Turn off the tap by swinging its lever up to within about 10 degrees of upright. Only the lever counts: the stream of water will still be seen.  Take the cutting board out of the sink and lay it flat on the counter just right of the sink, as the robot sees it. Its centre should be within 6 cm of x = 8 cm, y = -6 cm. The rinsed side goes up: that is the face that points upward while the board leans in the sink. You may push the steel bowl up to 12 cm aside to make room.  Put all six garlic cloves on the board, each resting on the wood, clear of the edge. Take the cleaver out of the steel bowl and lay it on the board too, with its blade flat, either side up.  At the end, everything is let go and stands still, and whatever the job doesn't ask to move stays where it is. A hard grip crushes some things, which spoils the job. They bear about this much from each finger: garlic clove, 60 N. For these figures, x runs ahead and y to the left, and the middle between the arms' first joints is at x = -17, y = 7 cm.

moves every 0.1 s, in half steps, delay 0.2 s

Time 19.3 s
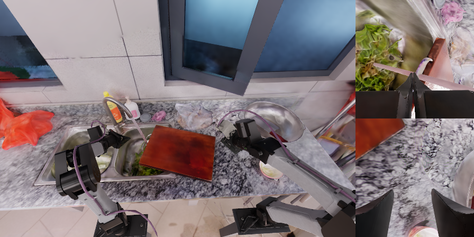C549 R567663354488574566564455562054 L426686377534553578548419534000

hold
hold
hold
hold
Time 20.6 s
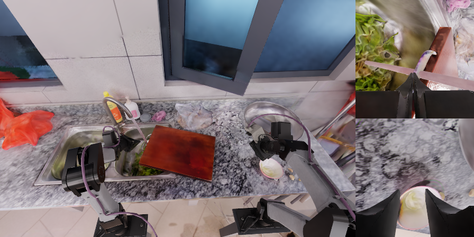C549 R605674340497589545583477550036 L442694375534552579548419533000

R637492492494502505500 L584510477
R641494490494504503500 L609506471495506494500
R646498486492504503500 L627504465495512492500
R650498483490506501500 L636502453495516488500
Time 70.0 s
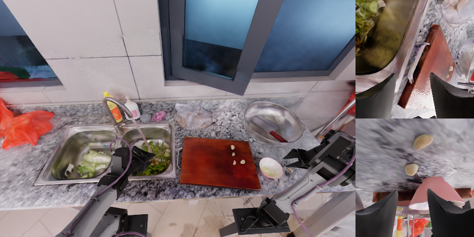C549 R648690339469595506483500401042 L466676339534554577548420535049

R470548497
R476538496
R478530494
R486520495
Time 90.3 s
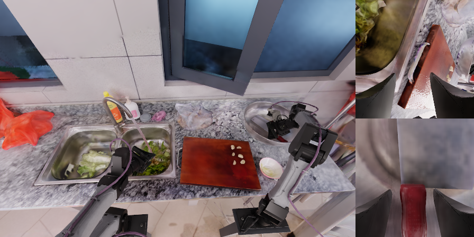C549 R645694385484593533592502539059 L466676339534554577548420535049

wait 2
R500498502502500500460
R500496502502500500460
R500496500500500500460
R500496500500500500472
R500496500500500500472
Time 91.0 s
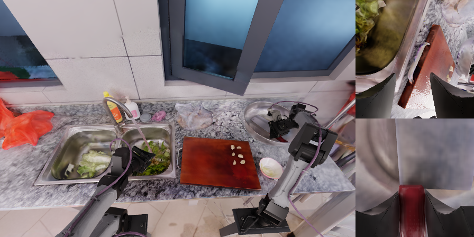C549 R645694385485593533592501539030 L466676339534554577548420535049

R500496500500500500472
hold
R500496500
R500496500
R500496500
R500496500
R502496502
R500496502
R502496502
R502496502
R502496502
R502496502
R502496502
R502496502
R502496502
R502496502
R502496502
R502496502
R502496502
R502496502
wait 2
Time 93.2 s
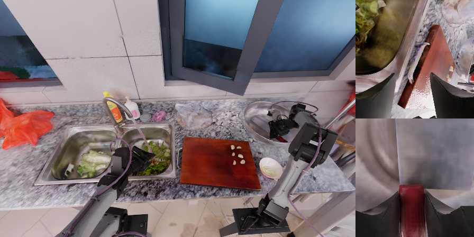C549 R645694385484593533592501539030 L466676339534554577548420535049

hold
R501476510512500501490
R503456516520498504490
R502436522530498505490
R503416530538496505490
R500390520545494510490
R500378504547494514490
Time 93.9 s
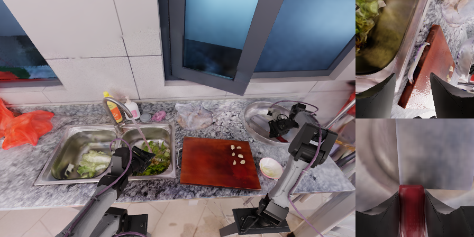C549 R645691388483591538592500540030 L466676339534554577548420535049

R501370488547494516490
R502366478545492516490
R496372457535490511490
R491378439525488508490
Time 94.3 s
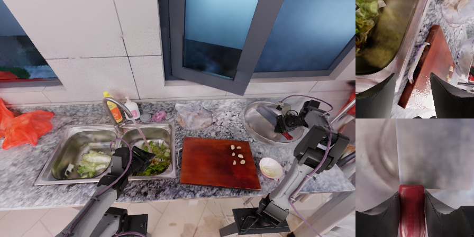C549 R647675386479581555592498538030 L466676339534554577548420535049

R441408437520482504490
R398436445520476500490
R360460450518470502490
R339474458516468503490
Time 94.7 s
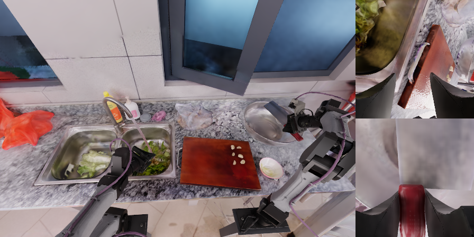C549 R645663376476578557592500539030 L466676339534554577548420535049

R337484460514468503490
R339488456512470505490
R343490455512474505490
R345492453510476505490
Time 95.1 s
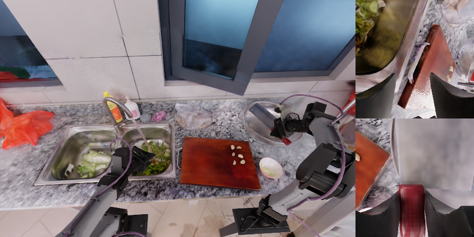C549 R617661366467577555584497555030 L466676339534554577548420535049

R348494449507480507490
R350498449505482506490
R354506447501484506490
R354514447499484506490
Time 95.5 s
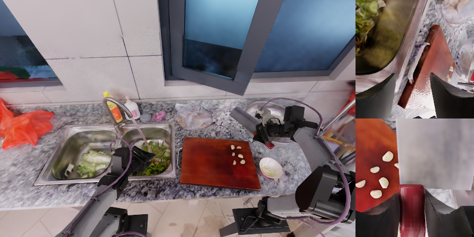C549 R591660359459575552574494567030 L466676339534554577548420535049

R366530450496486504490
R374542451492488499490
R385558454490490497490
R393566457489492493490
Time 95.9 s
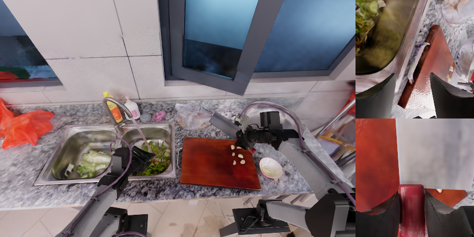C549 R566663350451575545564495577030 L466676339534554577548420535049

R407574462489494493490
R415584467489496491490
R452594478491502493490
R483594487493506493490
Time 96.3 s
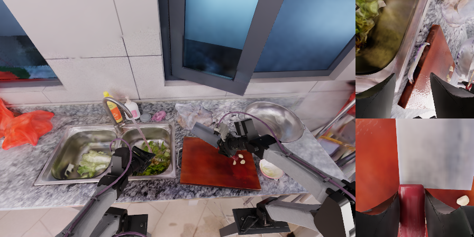C549 R546672344449578537555496583030 L466676339534554577548420535049

R509580493493508493490
R511566491495506494490
R513552483493502493490
R516542477491502493490
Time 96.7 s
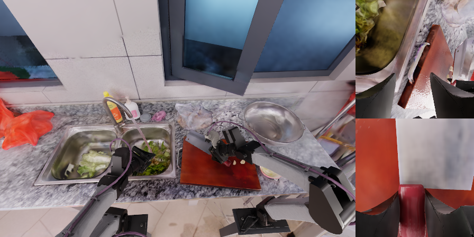C549 R544684342453581534557498582030 L466676339534554577548420535049

R511530483492502495490
R509524487494500496490
R507520491
R505518492
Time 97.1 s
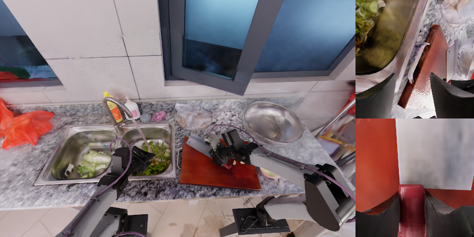C549 R545687341455583532557499582030 L466676339534554577548420535049

R505516492
R505514492
R502512494
R500508498
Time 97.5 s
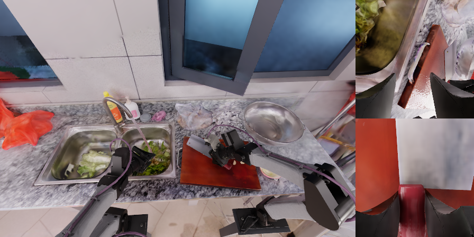C549 R546689340456584531557500582030 L466676339534554577548420535049

hold
hold
hold
hold
